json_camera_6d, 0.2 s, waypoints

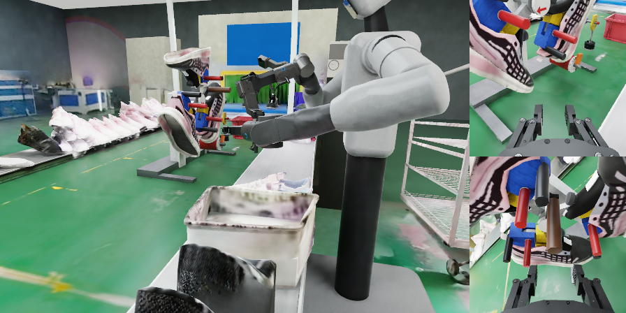R 20 -258 1168, -94 34 1, 21 57 79, 43. L -16 -86 993, -41 -9 91, 91 -9 40, 27. Camera 328, 1 -97 -25
{"right": {"position": [0.020, -0.258, 1.168], "rotation": [-0.258, -0.748, 0.611, 0.214, 0.573, 0.791], "gripper": 0.043}, "left": {"position": [-0.016, -0.086, 0.993], "rotation": [-0.049, -0.991, -0.122, 0.912, -0.094, 0.399], "gripper": 0.027}}

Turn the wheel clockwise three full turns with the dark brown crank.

{"right": {"position": [0.020, -0.251, 1.162], "rotation": [-0.236, -0.736, 0.634, 0.212, 0.598, 0.773], "gripper": 0.042}, "left": {"position": [-0.016, -0.086, 0.993], "rotation": [-0.050, -0.991, -0.122, 0.912, -0.095, 0.399], "gripper": 0.027}}
